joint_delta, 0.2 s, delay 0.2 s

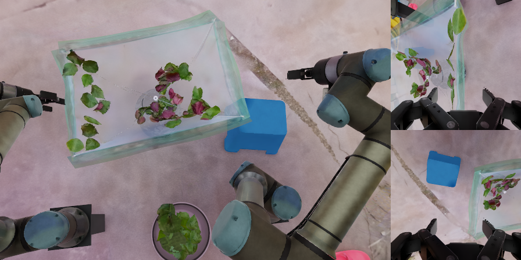R joints 48 -120 107 -94 -69 -40, 402 -464 806, 43 10 -90, -6 99 8, 87. L joints 97 -77 118 -129 -129 5, 483 433 505, 4 -62 -78, -5 78 -62, 88. Camera 1 -8 1581, 29 -10 -95, -11 -99 8

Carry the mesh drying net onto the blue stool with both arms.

R583717381566534487500
